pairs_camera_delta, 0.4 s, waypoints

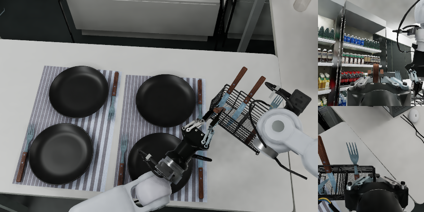R 344 69 997, 29 10 95, 75 59 -29, 3. L 165 11 944, 65 -75 11, 74 59 -32, 14. Camera 1102, 0 -44 -90

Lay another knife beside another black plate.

R: position x=+0 y=+0 z=+0 grip=-3 | L: position x=-30 y=-17 z=-111 rotation rx=+0.6 ry=+0.7 rz=-0.1 grip=-14
